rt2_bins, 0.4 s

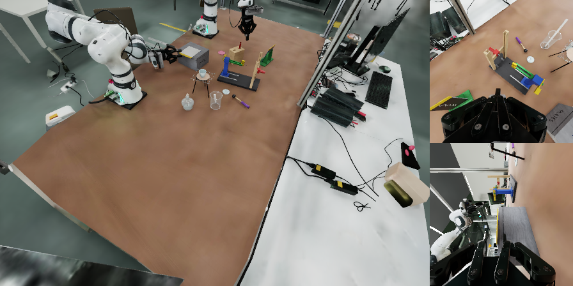R 67 -56 107, 73 68 1, 1 1 -100, 36. L 480 151 246, 30 -27 -91, -69 -73 -1, 0. Camera 860 -1147 876, -22 54 -81, 89 46 7

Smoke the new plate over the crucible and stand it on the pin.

0 128 128 128 128 128 128 151 133 129 129 126 127 130 254
